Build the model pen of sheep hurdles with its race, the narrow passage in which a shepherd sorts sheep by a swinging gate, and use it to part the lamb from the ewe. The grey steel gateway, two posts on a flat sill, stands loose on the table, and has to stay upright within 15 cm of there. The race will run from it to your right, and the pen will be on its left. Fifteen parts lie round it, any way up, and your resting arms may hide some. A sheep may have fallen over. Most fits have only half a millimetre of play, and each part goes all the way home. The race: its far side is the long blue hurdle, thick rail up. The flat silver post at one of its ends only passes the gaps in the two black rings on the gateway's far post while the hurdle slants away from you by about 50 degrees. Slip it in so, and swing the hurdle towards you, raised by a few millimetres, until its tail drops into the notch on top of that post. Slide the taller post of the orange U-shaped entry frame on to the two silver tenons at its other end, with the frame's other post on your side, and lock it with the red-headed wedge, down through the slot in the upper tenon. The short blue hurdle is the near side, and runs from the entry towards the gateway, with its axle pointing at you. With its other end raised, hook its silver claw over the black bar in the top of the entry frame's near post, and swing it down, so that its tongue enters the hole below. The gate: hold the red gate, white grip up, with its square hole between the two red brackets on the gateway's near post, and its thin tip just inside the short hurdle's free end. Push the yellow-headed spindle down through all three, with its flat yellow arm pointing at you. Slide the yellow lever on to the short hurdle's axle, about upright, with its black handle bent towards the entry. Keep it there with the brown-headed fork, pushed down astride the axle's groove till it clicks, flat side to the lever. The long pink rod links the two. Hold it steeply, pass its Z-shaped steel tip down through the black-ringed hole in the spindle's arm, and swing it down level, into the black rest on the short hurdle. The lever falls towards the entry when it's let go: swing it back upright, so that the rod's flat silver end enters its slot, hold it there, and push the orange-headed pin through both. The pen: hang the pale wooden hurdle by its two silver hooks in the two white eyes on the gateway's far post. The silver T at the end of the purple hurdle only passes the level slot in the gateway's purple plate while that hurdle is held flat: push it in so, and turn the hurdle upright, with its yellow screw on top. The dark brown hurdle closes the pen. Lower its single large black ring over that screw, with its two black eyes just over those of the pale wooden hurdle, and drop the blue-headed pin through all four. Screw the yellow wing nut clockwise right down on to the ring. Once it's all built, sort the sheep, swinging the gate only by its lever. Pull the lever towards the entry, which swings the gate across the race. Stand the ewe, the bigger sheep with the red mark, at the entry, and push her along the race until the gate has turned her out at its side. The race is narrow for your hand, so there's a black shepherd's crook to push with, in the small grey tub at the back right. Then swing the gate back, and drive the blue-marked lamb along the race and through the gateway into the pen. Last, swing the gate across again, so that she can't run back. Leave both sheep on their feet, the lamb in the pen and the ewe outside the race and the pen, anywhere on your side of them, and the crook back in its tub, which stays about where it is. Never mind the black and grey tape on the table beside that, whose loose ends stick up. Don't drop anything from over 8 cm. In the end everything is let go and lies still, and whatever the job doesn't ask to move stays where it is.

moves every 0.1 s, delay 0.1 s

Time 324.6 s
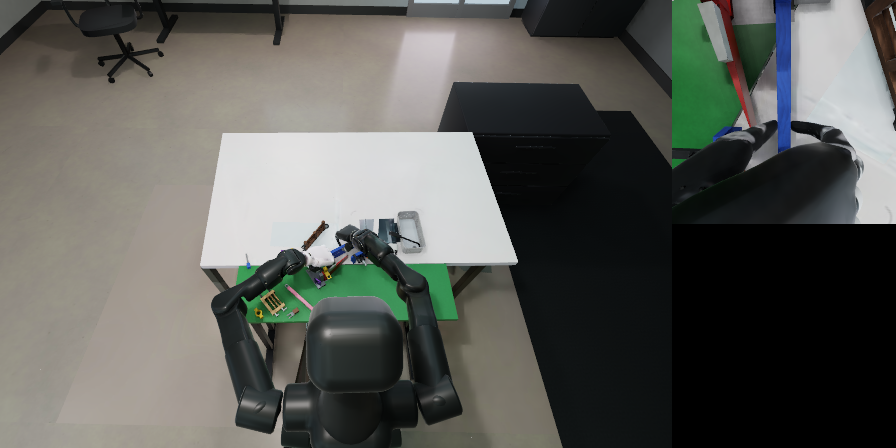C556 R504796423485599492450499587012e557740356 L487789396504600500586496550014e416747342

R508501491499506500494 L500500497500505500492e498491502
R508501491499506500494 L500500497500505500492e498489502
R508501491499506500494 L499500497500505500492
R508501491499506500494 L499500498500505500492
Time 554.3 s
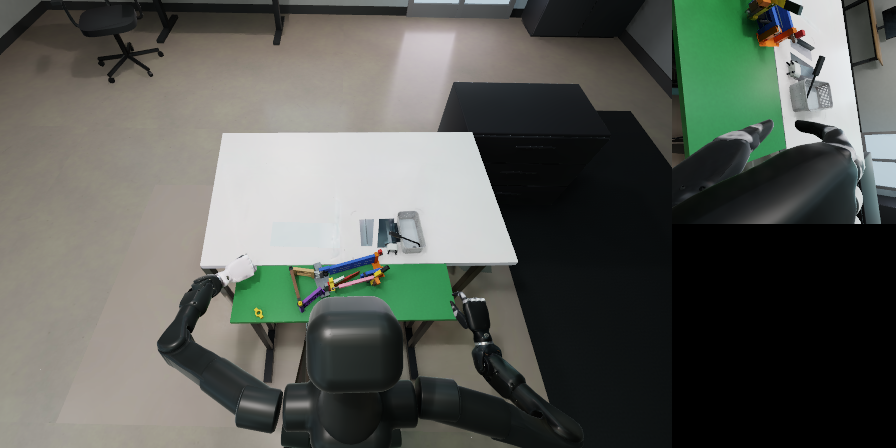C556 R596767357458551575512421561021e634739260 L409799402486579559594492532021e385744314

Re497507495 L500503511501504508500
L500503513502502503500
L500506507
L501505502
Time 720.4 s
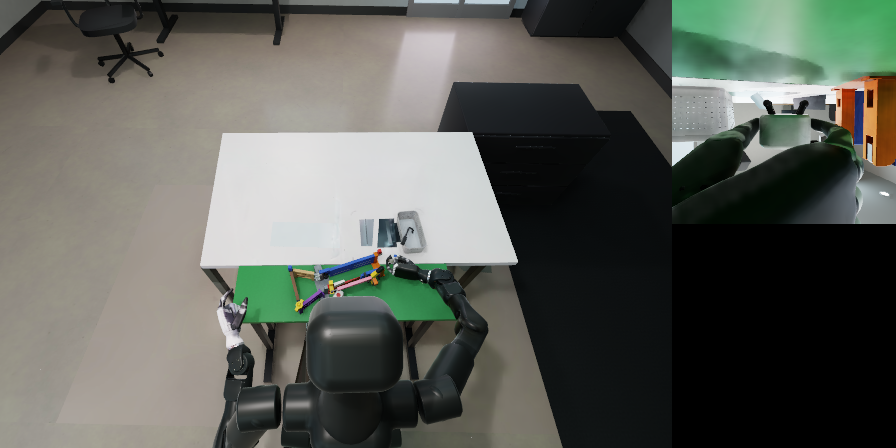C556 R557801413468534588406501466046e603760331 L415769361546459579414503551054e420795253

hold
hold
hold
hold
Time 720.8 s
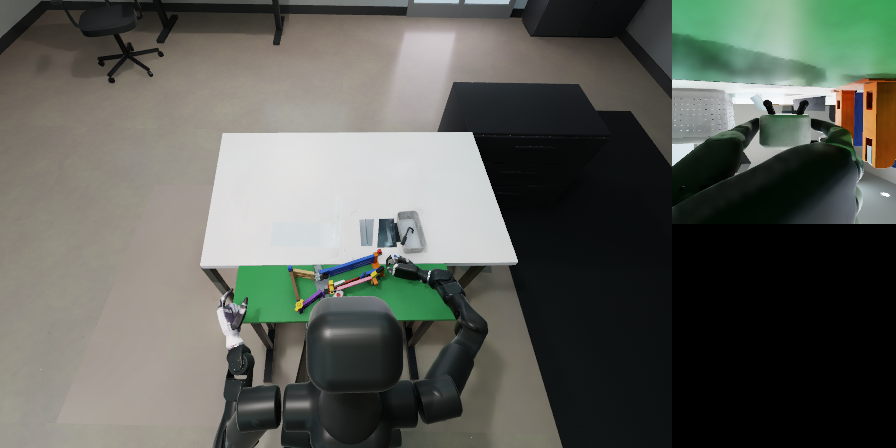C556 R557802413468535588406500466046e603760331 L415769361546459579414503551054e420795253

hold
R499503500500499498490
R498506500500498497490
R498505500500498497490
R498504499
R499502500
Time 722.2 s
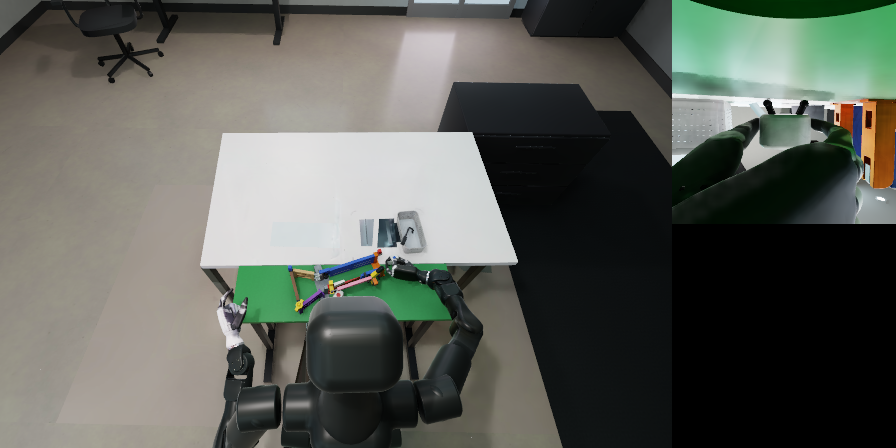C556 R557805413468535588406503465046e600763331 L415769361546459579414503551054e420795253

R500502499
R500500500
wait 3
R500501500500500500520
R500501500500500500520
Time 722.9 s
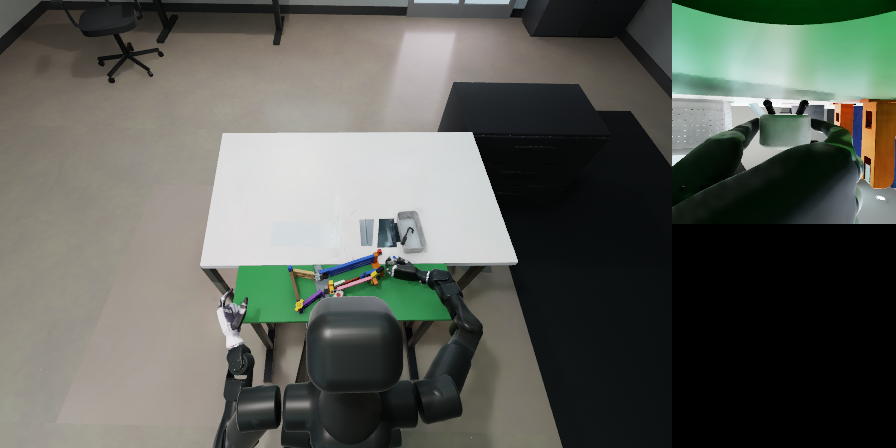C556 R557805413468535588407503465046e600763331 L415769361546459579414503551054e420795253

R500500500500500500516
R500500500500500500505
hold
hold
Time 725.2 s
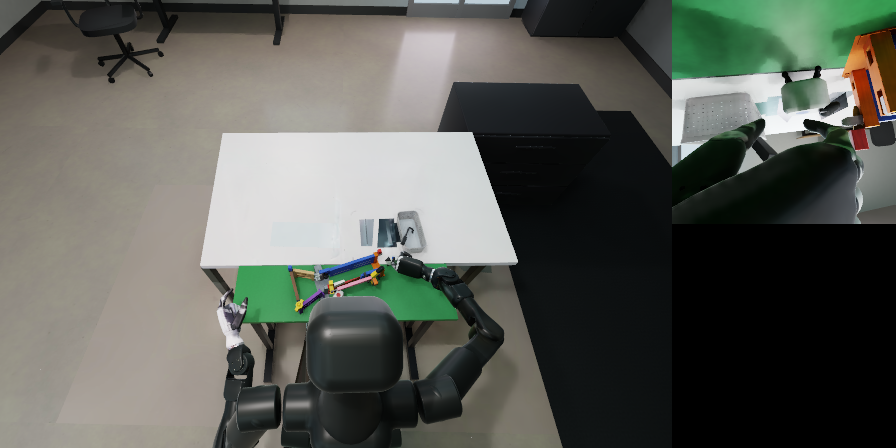C556 R563796412484557580402485491036e612756325 L415769361546459579414503551054e420795253

R506477519483517507500
R504476519483516508500
R506477519483516508500e497473519
R509477520484517507500e496467522
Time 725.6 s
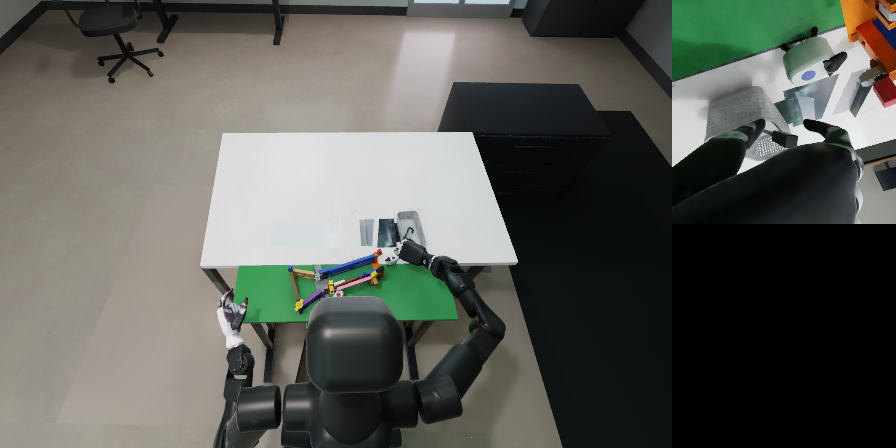C556 R566790417494577564405475521036e612750329 L415769361546459579414503551054e420795253

R509478520487514503500
R509477519489512503500
R504482515490510504500
R503485513491508502500
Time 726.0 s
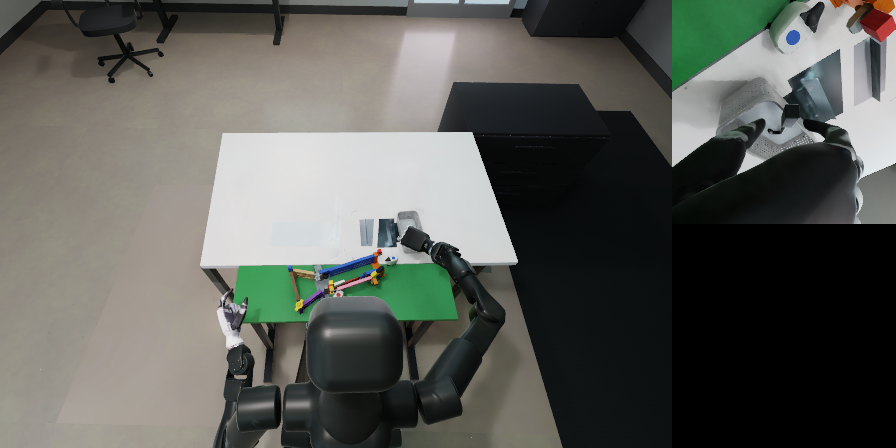C556 R568785423498589546414475545036e609741336 L415769361546459579414503551054e420795253

R500494512496505501500
R499501511
R497503506
R498503503e497495504
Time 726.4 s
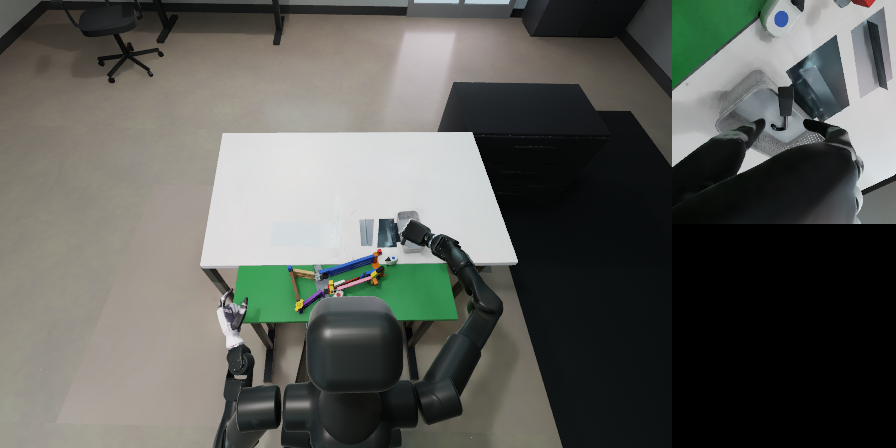C556 R569783426499591541418476551036e607735340 L415769361546459579414503551054e420795253

Re499494502
R502498502
R501495503
R500496503
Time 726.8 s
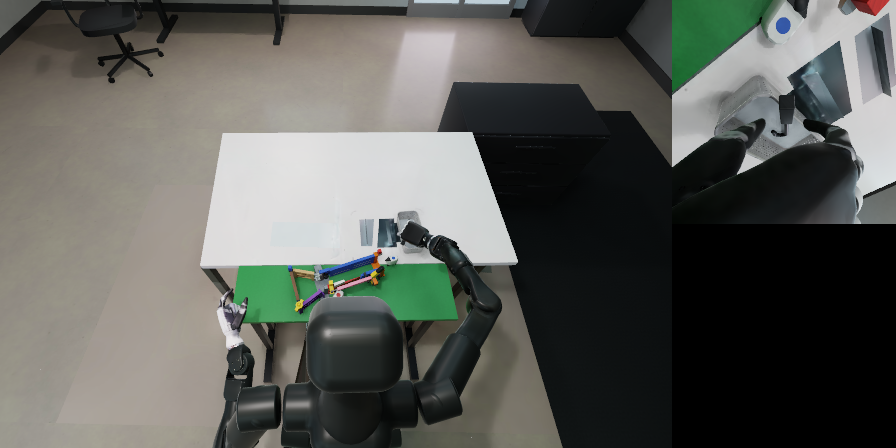C556 R569785426499592540417477551036e606735340 L415769361546459579414503551054e420795253

R500497502
hold
hold
hold
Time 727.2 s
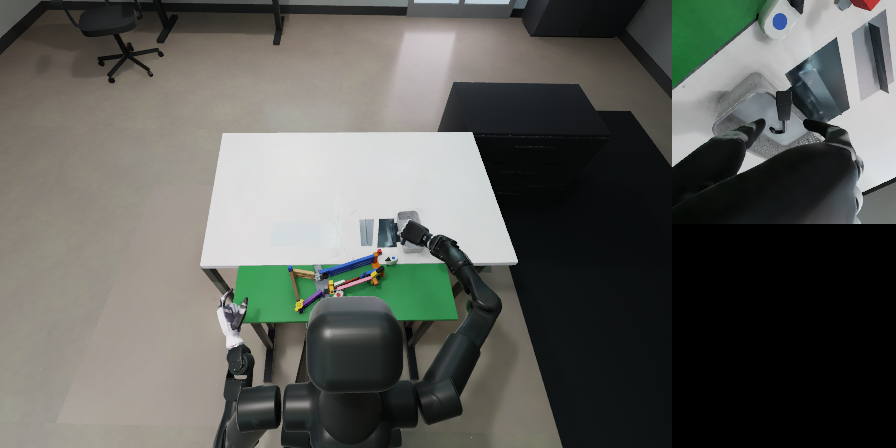C556 R568784427499591541417477551036e606735341 L415769361546459579414503551054e420795253

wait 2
R500504500
R500507501
R501509501
R500508500e497493504
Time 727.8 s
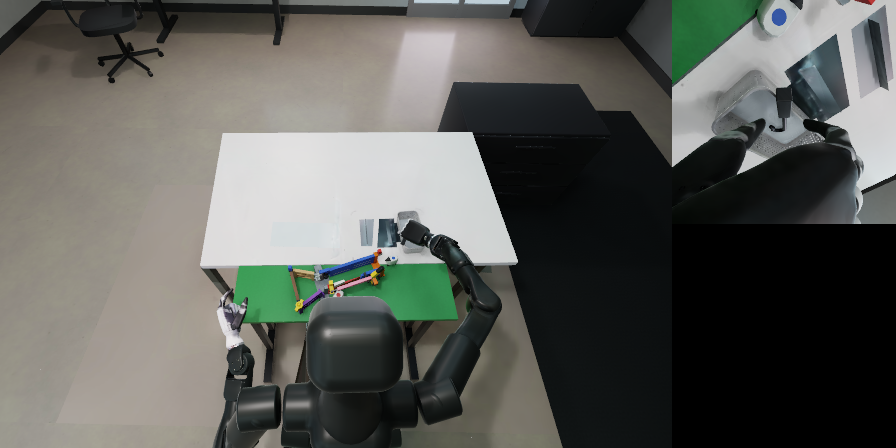C556 R569784427499591541418476551036e606735341 L415769361546459579414503551054e420795253

R499509500e496492505
R502509501
R500504504
R499507503
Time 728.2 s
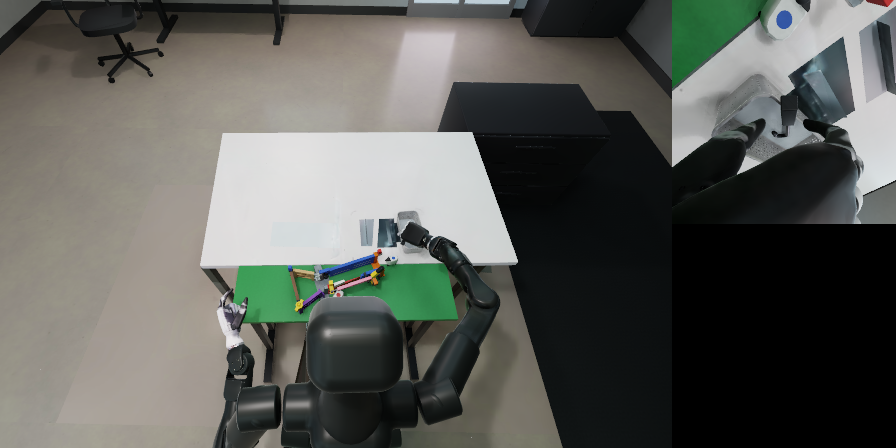C556 R569787428499591541418476552036e604734342 L415769361546459579414503551054e420795253

R498509502
R499510501e493496506
R499510500e493495506
R501509501
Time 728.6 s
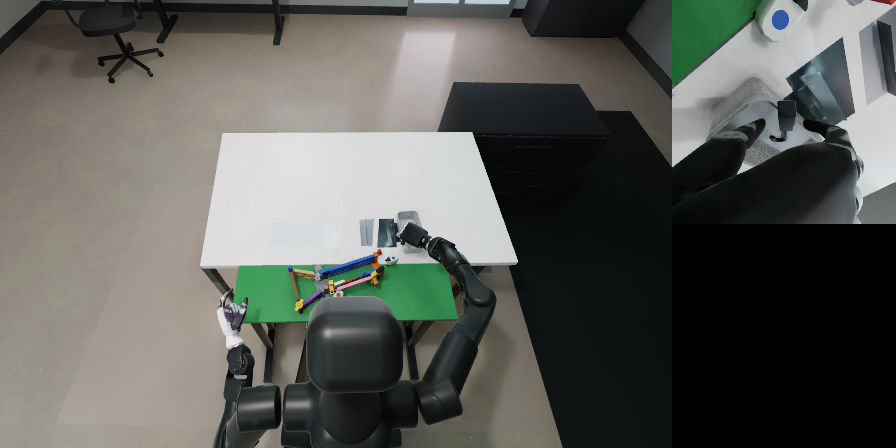C556 R569791428499591541418476552036e602734343 L415769361546459579414503551054e420795253

R499505504
R499504502500499499467
R499503500499499499467
R499502499499499499491
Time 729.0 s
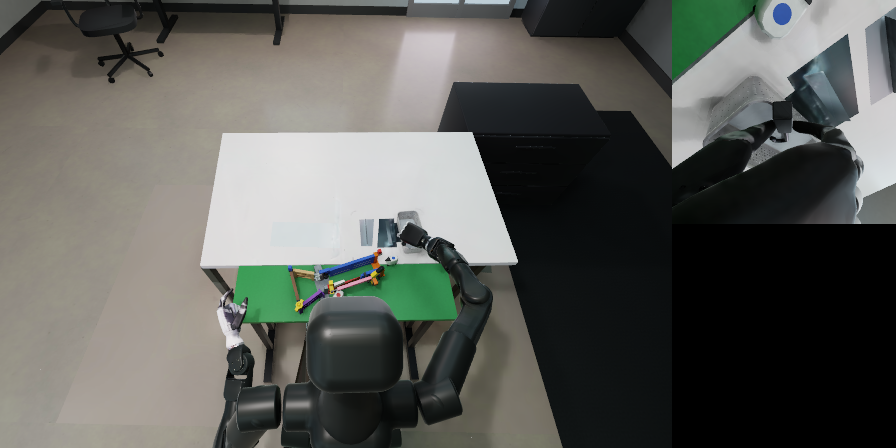C556 R569792430499591542418476552015e601734345 L415769361546459579414503551054e420795253

R499502498499499500491
R499502498500499500491
R499503498
R500502499
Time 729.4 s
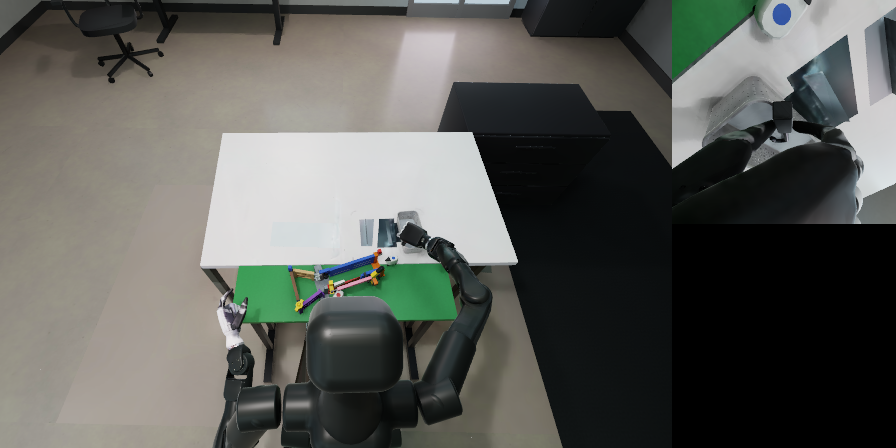C556 R569792430499591542417476551015e600734345 L415769361546459579414503551054e420795253

hold
hold
R499490500
R498479500500501499491
R496473500
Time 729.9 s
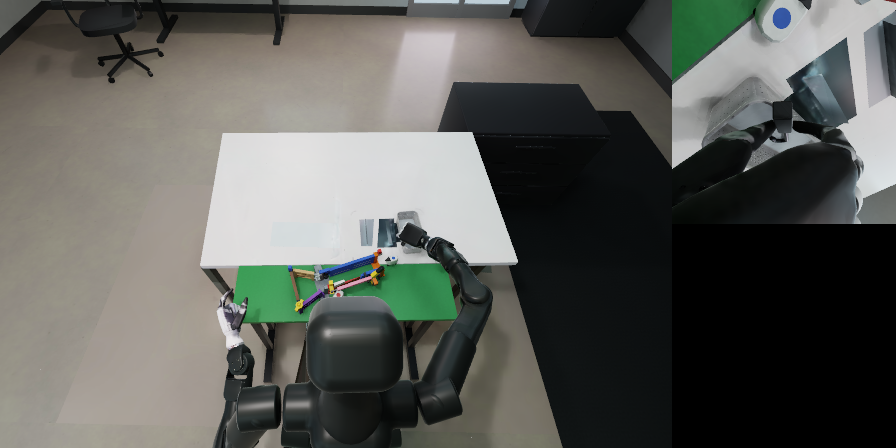C556 R568792429499591541417476551015e601734345 L415769361546459579414503551054e420795253

R495467503
R496466504e503474501
R495466503501500501491e502473502
R499476503
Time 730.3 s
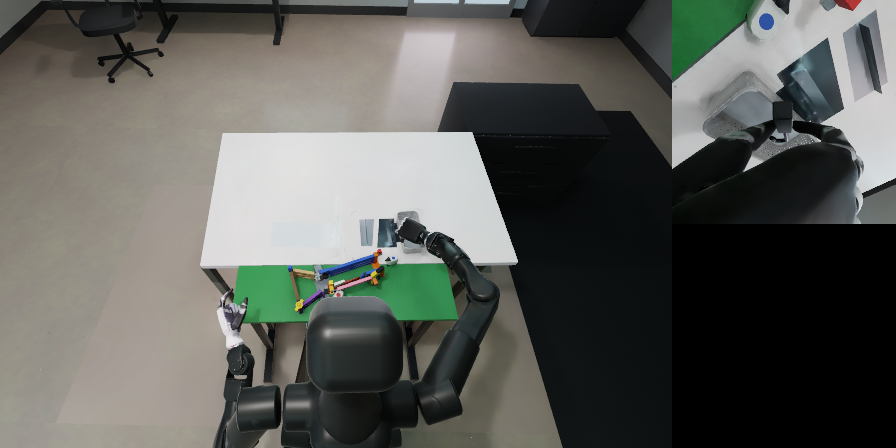C556 R566782428500592540417478551015e603726344 L415769361546459579414503551054e420795253

R500486503
R500496501
hold
hold
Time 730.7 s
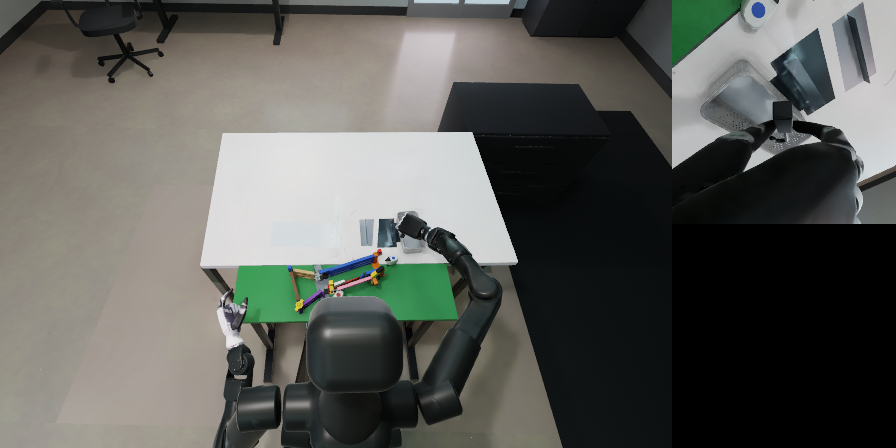C556 R565777430500591542417477550015e603722345 L415769361546459579414503551054e420795253

hold
R501493498498505503491
R501484498496509506491
R502477499496512508491
R503472500495515508491
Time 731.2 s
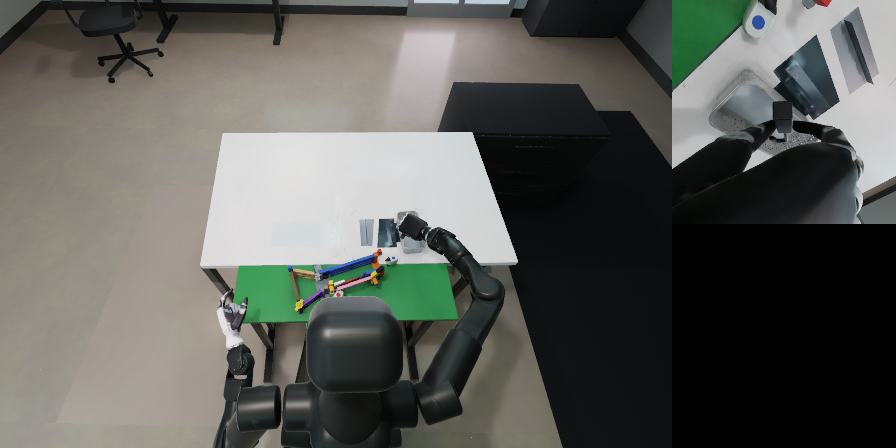C556 R565776428499593537421477556015e604722344 L415769361546459579414503551054e420795253

R503473497493517510491
R502473497491518513491
R504475497490518515491
R505477497489517515491
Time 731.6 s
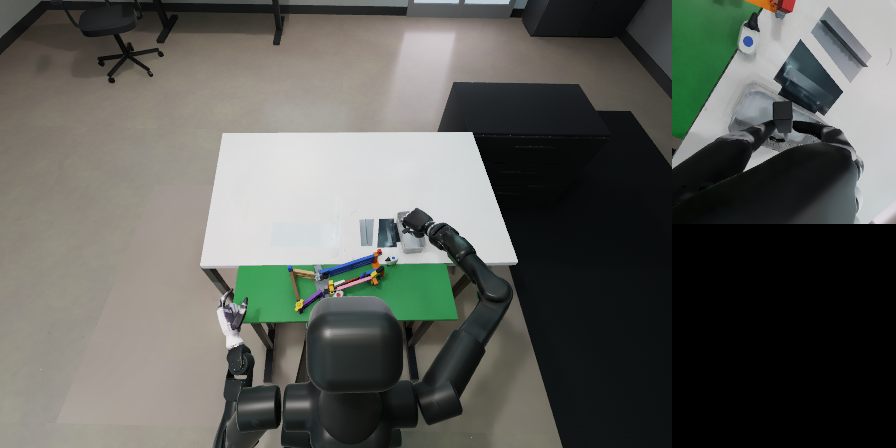C556 R566768427492596526440475576015e607717342 L415769361546459579414503551054e420795253

R505481497488516516491
R504483498487515516491
R505488498486513517491
R504491498486512518491
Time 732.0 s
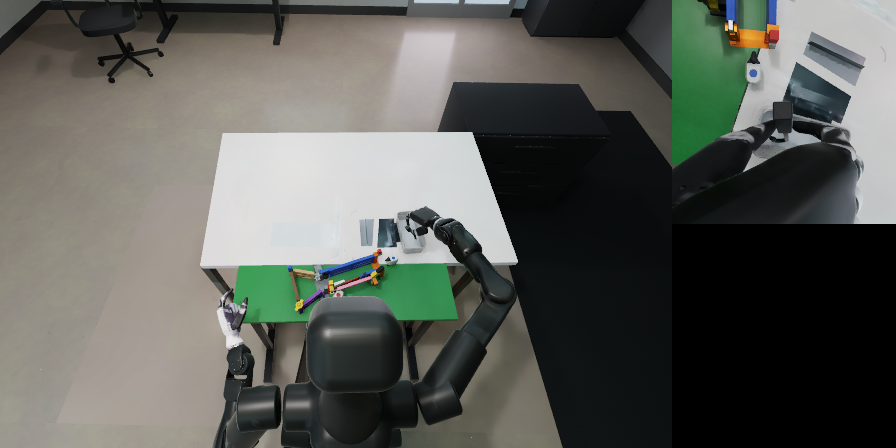C556 R567761424472596508467483593015e608716341 L415769361546459579414503551055e420795253

R504494497486511520491
R504496497487509521491
R505503497487507521491
R505507496486506521491
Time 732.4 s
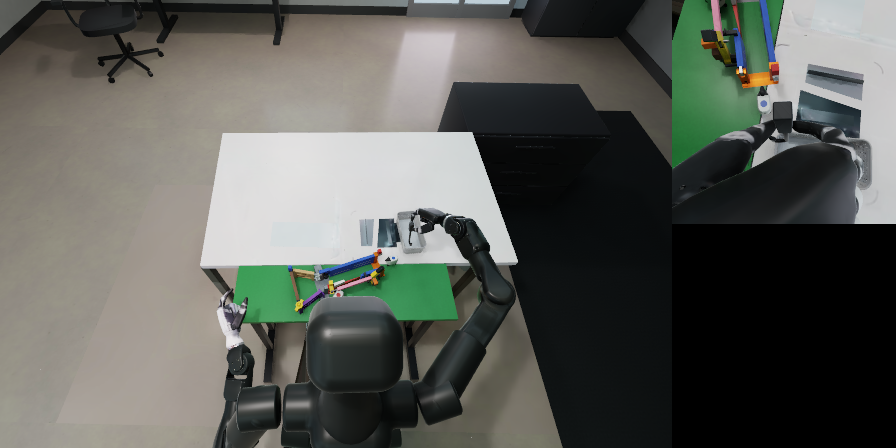C556 R569757423446584495483495598015e608717341 L415769361546459579414503551055e420795253

R505512496488504519491
R504515497490503517491
R502521498493502513491
R501525499495501509491
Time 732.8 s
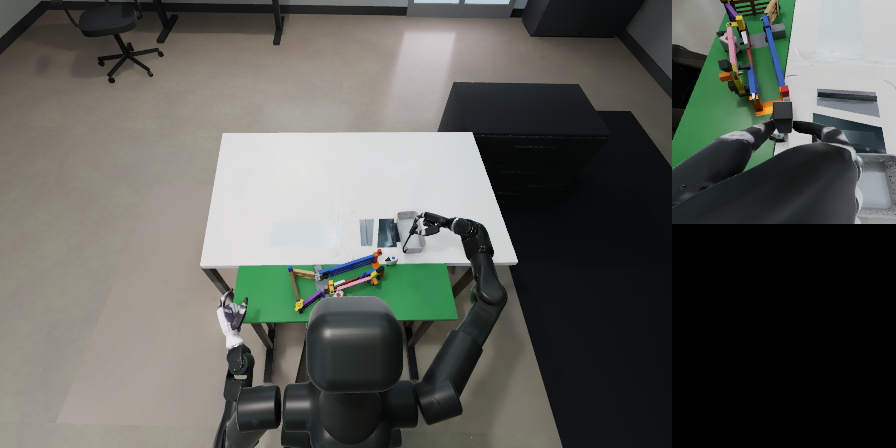C556 R571760421427566486487506599015e605724343 L415769361546459579414503551055e420795253

R500525500497501504491
R500523501
R499514500
R500507500
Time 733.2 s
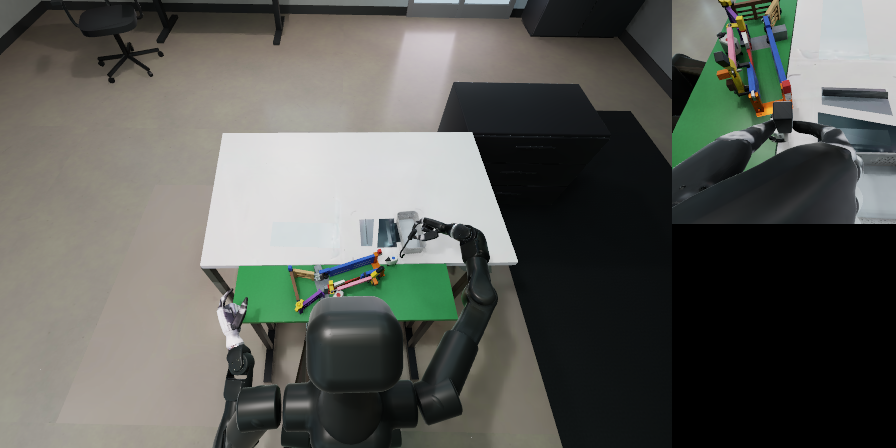C556 R571768421423562484487509599015e602730344 L415769361546459579414503551055e420795253

hold
hold
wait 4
R499504500
R499508499501499499491
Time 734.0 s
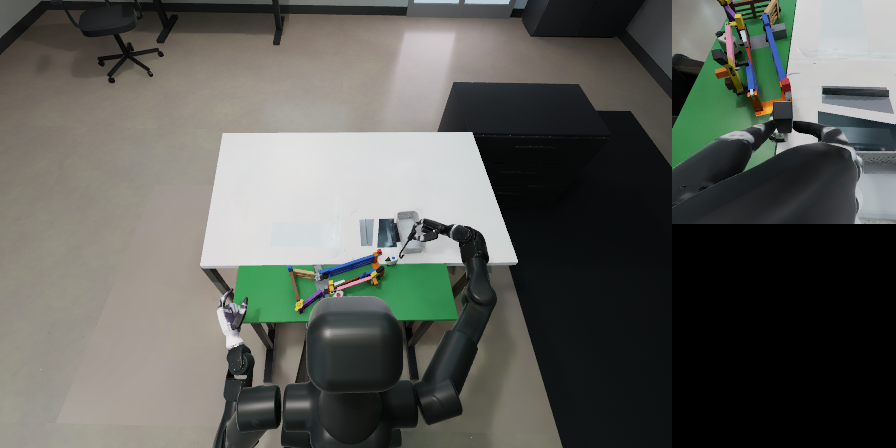C556 R571769421423562485488509599015e602731345 L415769361546459579414503551055e420795253

R498511498
R498512498
R498512498500499500491
R497512498
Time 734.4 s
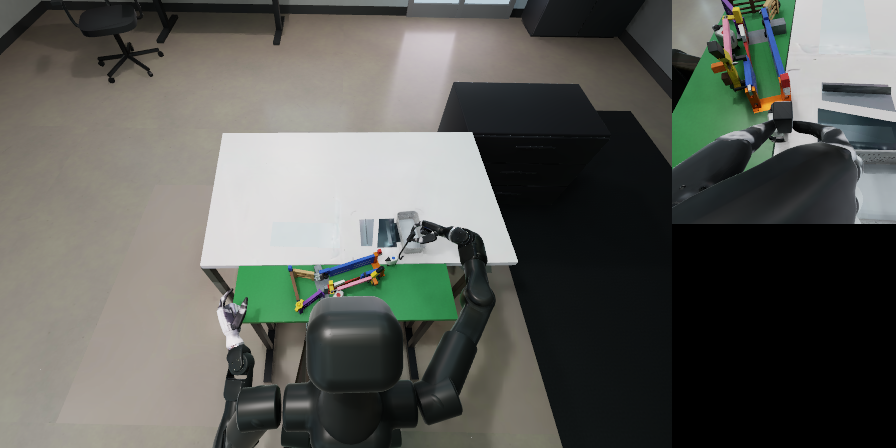C556 R570772421423562485487508599015e601733344 L415769361546459579414503551055e420795253

R498510498
R498506497
R497503497
R495502497
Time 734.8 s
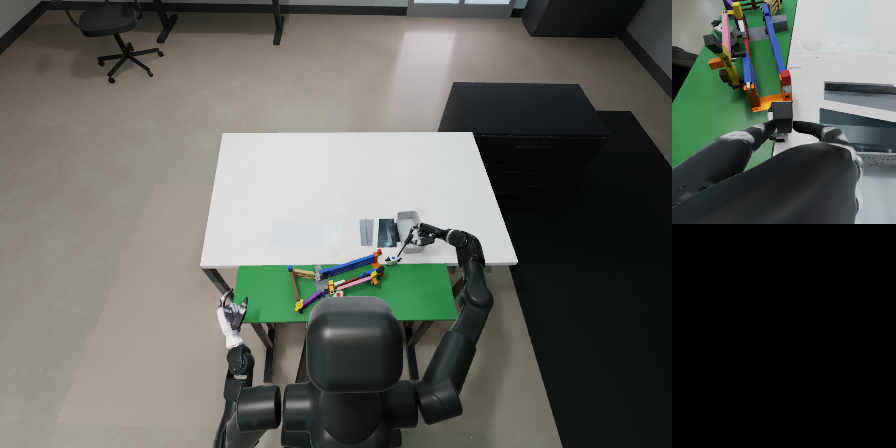C556 R569775420423562485486507599015e601735344 L415769361546459579414503551055e420795253

R493502496e506506494
R489502495e507507493
R485499494500499502491
R486501493
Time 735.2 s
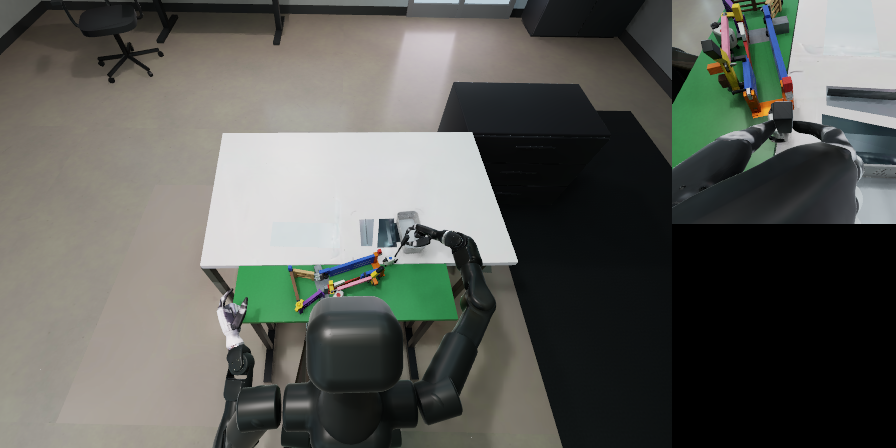C556 R565776419424562484486507599015e603736343 L415769361546459579414503551055e420795253

R487501494
R489501495499499500491
R492500496
R496501498
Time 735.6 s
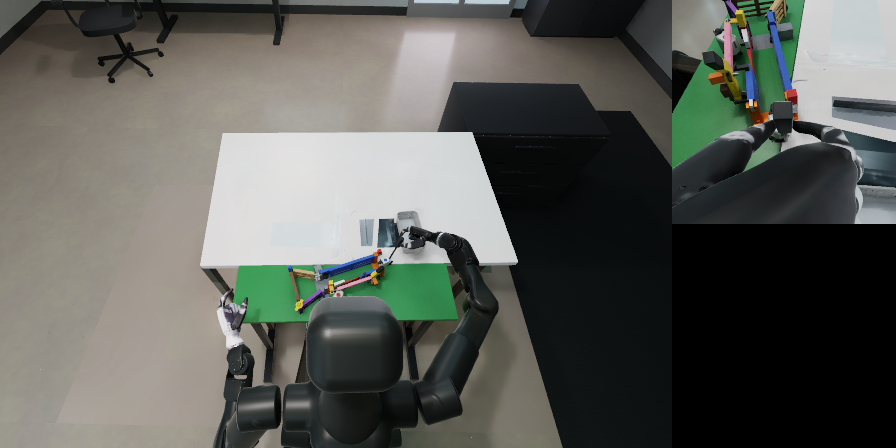C556 R559776417423562483484508598015e605737341 L415769361546459579414503551055e420795253

R495500498500499499491
R495501497
R493500497
R493500497
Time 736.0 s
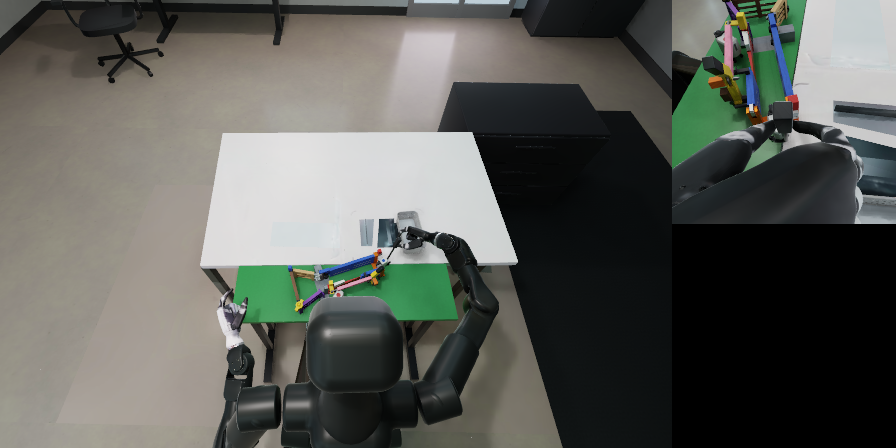C556 R557776416424562482483507598015e605737341 L415769361546459579414503551055e420795253

R496501498
R499501498
R501502499
R502502499
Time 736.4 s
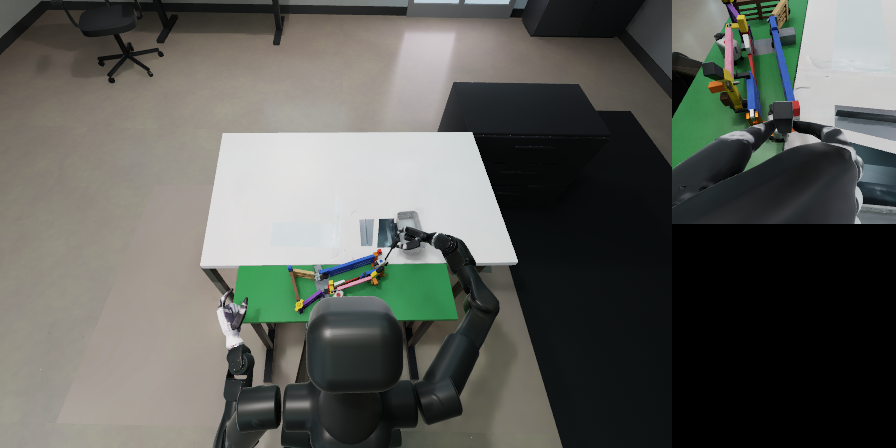C556 R555775416424562482483507598015e605737341 L415769361546459579414503551055e420795253

hold
hold
hold
hold
hold
